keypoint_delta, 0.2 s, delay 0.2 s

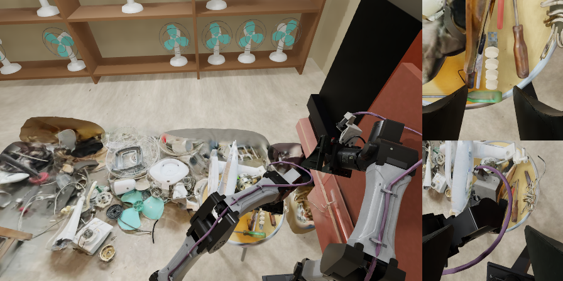R 318 569 398, -39 65 65, 89 45 8, 85. L 200 835 371, 2 95 30, 98 4 -19, 55. Camera 1482, -1 74 67, 100 2 0

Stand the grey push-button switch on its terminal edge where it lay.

R500500500496498500504502500 L500477500515494506506499507
